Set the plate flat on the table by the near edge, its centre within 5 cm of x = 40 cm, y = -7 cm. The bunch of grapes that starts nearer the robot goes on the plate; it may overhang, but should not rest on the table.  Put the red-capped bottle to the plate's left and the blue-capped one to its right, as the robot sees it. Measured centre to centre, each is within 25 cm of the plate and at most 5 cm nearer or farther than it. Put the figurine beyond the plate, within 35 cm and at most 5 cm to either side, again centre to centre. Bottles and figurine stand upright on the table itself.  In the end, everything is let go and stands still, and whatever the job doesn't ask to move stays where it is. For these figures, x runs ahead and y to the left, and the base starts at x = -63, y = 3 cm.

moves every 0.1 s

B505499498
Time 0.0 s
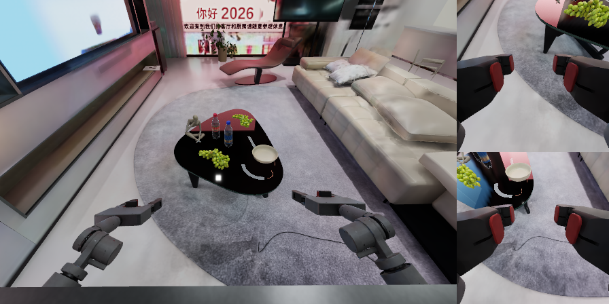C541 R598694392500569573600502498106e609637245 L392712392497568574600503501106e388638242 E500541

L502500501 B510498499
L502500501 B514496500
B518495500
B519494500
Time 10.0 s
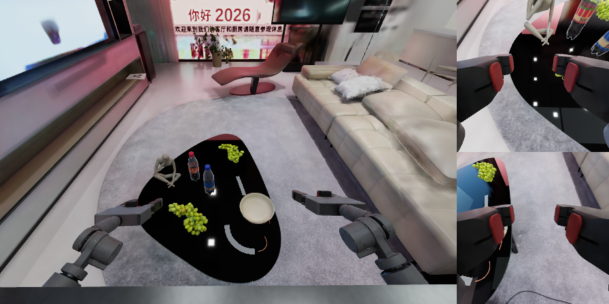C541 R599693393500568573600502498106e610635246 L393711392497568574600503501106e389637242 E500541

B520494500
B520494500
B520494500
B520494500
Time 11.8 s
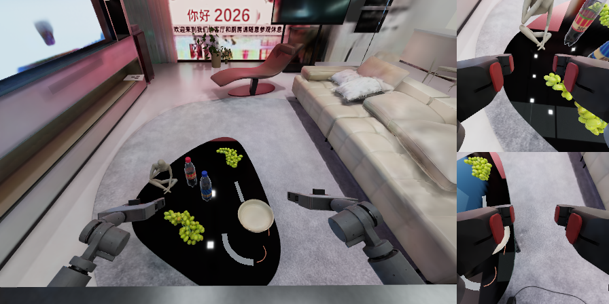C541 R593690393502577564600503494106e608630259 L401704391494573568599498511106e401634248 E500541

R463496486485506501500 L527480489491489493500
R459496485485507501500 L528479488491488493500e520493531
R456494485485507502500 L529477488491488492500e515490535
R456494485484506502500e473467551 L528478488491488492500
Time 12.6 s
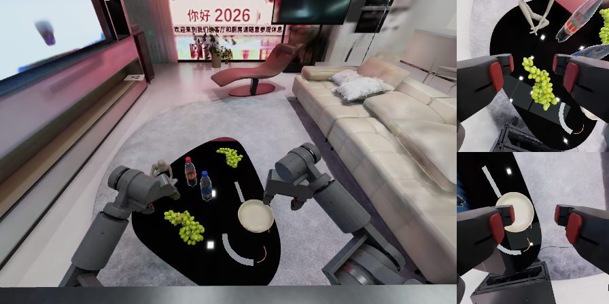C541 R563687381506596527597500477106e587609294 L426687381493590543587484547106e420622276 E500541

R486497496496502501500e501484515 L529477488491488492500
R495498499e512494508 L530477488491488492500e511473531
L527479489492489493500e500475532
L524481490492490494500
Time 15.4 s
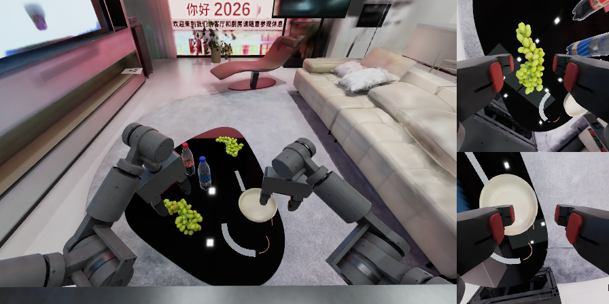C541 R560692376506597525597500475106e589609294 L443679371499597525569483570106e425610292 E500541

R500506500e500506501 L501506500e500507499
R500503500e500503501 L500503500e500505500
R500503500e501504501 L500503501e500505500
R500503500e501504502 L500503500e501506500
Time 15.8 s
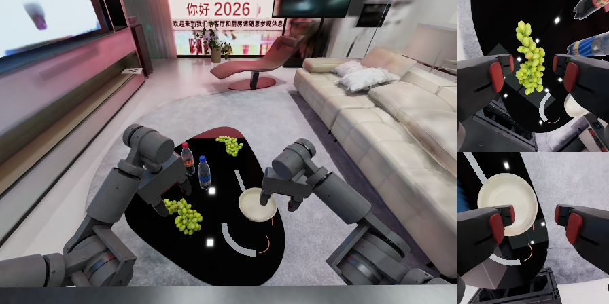C540 R558688377506597525597501475106e587605295 L441675372499597524569483570106e422606292 E500541

R500503500e501505502 L500503500e501507500
R499504499e500504501 L500505499e500506500
R500503499e500503501 L500503500e499504500
R501503500e500504501 L500503500e500505500
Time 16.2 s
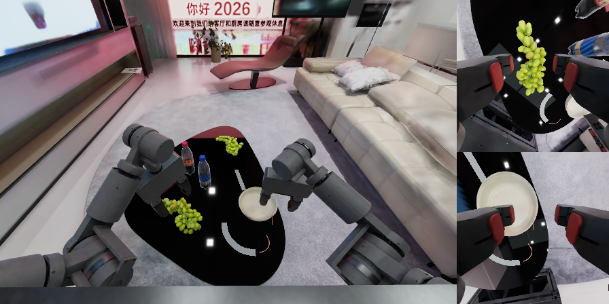C540 R558687377506597525597501475106e587605295 L441675372499597524569483570106e422606292 E500541

R500503500e500504501 L500503500e501505500
R500504500e500505502 L500503500e501506500
R500504500e501505502 L500503500e500506501
R500504500e500504501 L500504500e500505500
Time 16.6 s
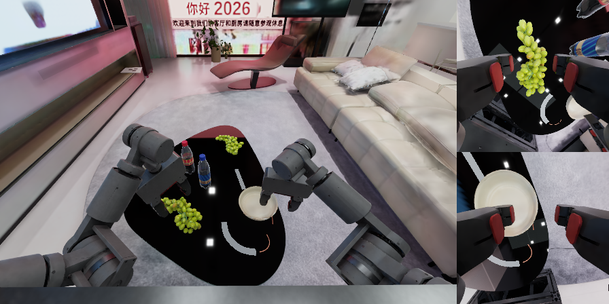C541 R555690375506597525597501475106e583608293 L438677370499597524569483570106e419609291 E500541

R500503500e500503501 L500503501e500504500
R500502499e501502501 Le500503500
Re501502501 Le500503500
Re500502501 Le500503500
Re500502501 Le500503500
Re500501502 Le500503500
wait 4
R504511507 L500513503500501500500
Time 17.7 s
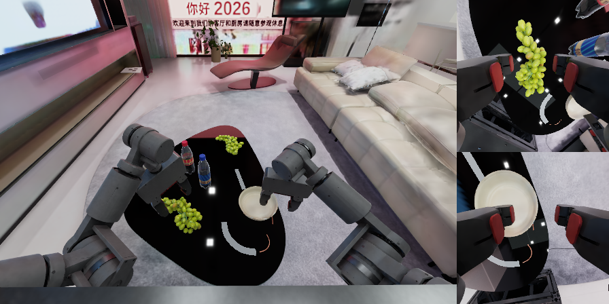C541 R555691376506597525597501474106e584608293 L438678371499597525570483570106e418609291 E500541

R509521513 L499525507
R508526512 L499533508500501500500e479510500
R503526509 L499534510500502499500e475509502
R501521506e506498503 L498532508
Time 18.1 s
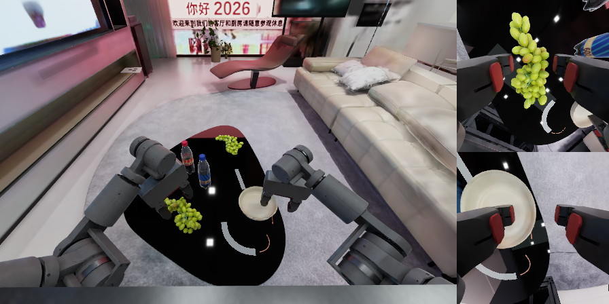C541 R558701380506597525597500474106e585607293 L438691375500597525571482568106e412612291 E500541

R500515504e507497504 L498527508
R500508502 L499521506e483502503
R500502500 L500515504501501500500e481501505
L500508501
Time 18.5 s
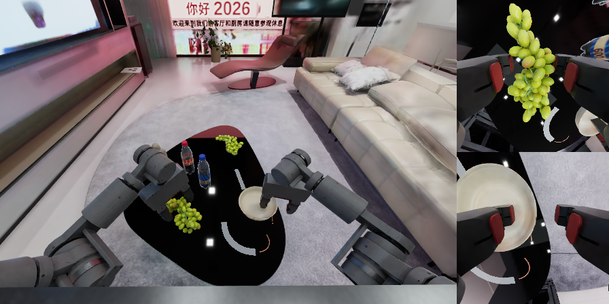C541 R557704380506597525597501475106e586607294 L437699377501597525572482567106e407613292 E500541

L500503500
hold
hold
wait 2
R500501501500500500460 L500500500500500500460
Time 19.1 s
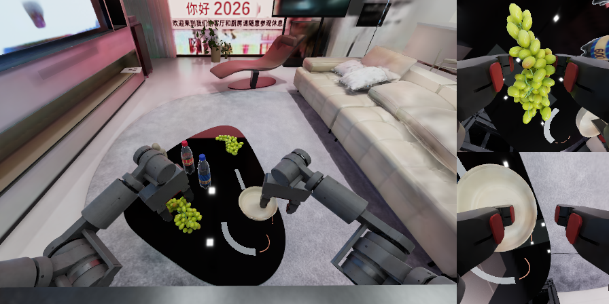C541 R557704380506597525597501475076e586607294 L437699377501597525571482568082e406613292 E500541

R500502500500500500460 L500500501500500500460
R500502500500500500460 L500501500500500500460
R500503500500500500460 L500500500500500500460e488496507
R500504500500500500493 L500501500500500500460e485495508
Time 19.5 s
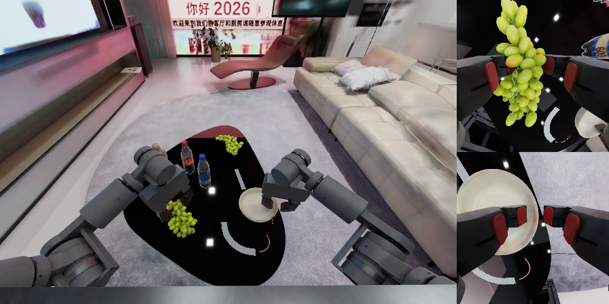C541 R557704381506597525597501475015e586607294 L437699376501597525572482567032e404612292 E500541

R500505500500500500478e506497503 L498501500500500500474
R500504500e507497504 L500500500500500500483
R501503500 L501501499499500500484
R497491502 L500490500500500500484e489492509
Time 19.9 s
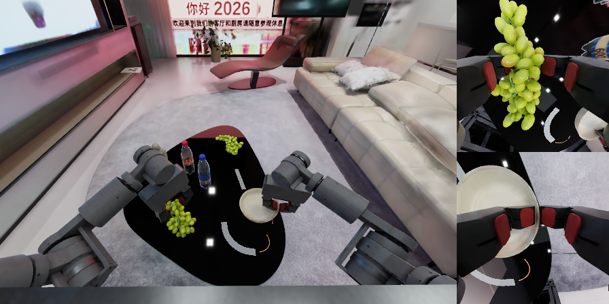C541 R558705380506597524596501474002e588606295 L437699376501597525572482567026e403611294 E500541

R494480502 L500479500e488490511
R493469503 L499469500
R490463503 L499463499
R490465503 L500465500
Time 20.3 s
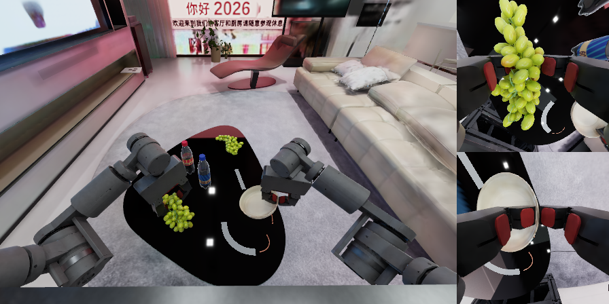C541 R555692381506597525597500475002e586601298 L437686377500597525572482567026e401607298 E500541

R491469503 L499469500
R495483502e500488508 L500483500e495488509
R498497501e503495504 L499497500e494494505
R500501500 L500501499
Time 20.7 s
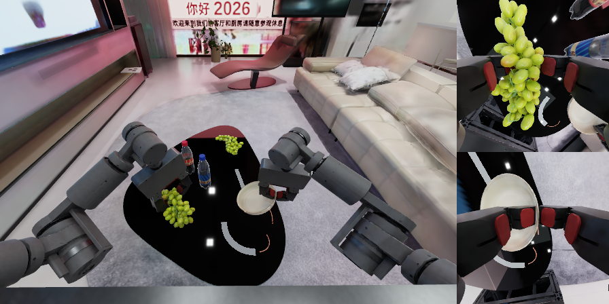C541 R551685382505597525597501475002e585597301 L438679377502597526572481567026e400603300 E500541

hold
hold
hold
hold
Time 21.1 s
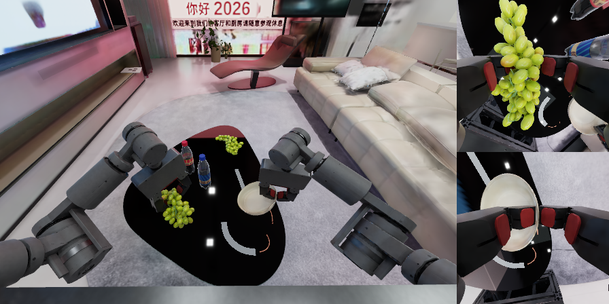C541 R552686382506597525597501475002e585597300 L438679377501597526572481567026e400603300 E500541

hold
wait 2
R488501492500498500499 L505499495500505500490
R478501484500496500499 L511498491499511500490
R468502476500493501499 L514498489499513500490
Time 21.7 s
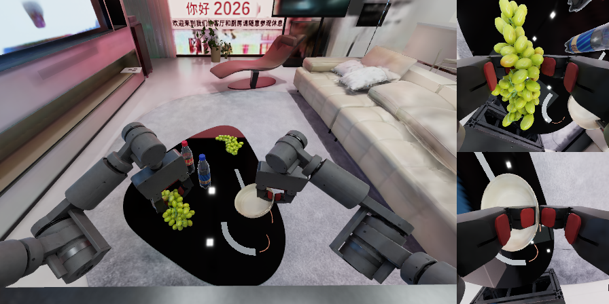C541 R546686378505597525598501479002e584599299 L441678374504597524578482560026e399603300 E500541

R462502472500492501499 L514498489500513500490
R461502471500492501499 L513498489500512500490
R461503471500492501499 L513498489500512500490e491498502
R459502470500492501499e492504495 L514498489500513500490e490497503
